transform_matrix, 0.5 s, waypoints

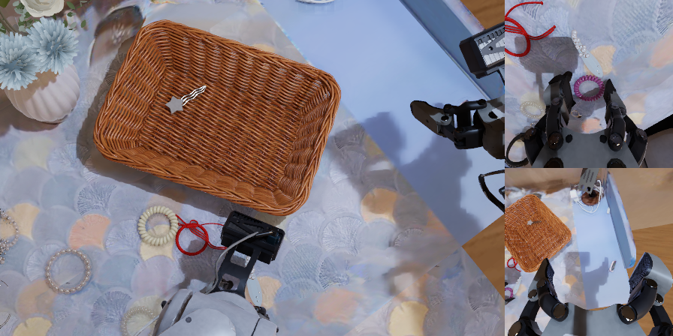R 463 -240 209, 82 12 -55, 14 -99 0, 121. L 319 63 12, 17 -14 -97, -64 -77 0, 48. Camera 234 76 916, 28 -9 -96, -31 -95 0
right matrix: 0.548 0.141 0.824 0.463 0.076 -0.990 0.118 -0.240 0.833 -0.002 -0.554 0.209; gripper: 0.121
left matrix: 0.749 -0.640 0.173 0.319 -0.624 -0.769 -0.142 0.063 0.224 -0.002 -0.975 0.012; gripper: 0.048

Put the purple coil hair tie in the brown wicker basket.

left matrix: 0.749 -0.642 0.166 0.312 -0.627 -0.767 -0.137 0.064 0.215 -0.002 -0.977 0.055; gripper: 0.032
